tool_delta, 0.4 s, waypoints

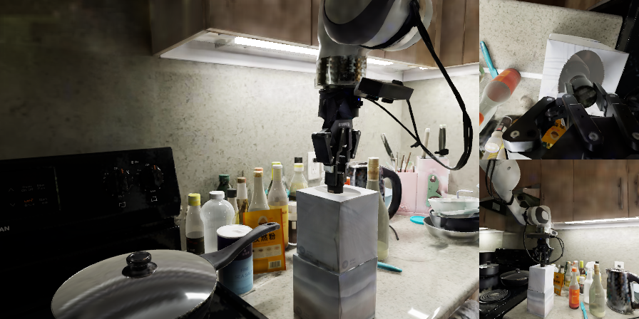R 181 113 575, -2 100 2, -72 0 -69, 33. Camera 396, 0 13 99, 100 3 0

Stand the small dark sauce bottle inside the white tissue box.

R505501504500499500467
